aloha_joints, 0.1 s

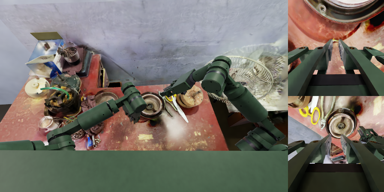R joints 136 -89 43 91 38 -90 4, 528 -113 188, 26 41 -87, -80 59 4, 27. L joints -110 -115 146 -64 -3 95 -24, 434 62 16, 0 0 -100, -59 -81 0, 17. Torso joints 246. Base. Head 0 58. Camera 115 -3 811, 53 0 -85, 0 -100 0
[-1.919, -2.012, 2.550, -1.110, -0.059, 1.663, -0.412, 0.19, 2.376, -1.551, 0.749, 1.588, 0.665, -1.577, 0.073, 0.32, 0.246, 0.000, 0.000, 0.000, 0.000, 1.010]

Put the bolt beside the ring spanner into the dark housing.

[-1.899, -2.013, 2.547, -1.134, -0.041, 1.677, -0.458, 0.15, 2.376, -1.551, 0.749, 1.588, 0.665, -1.577, 0.073, 0.34, 0.246, 0.000, 0.000, 0.000, 0.000, 1.008]
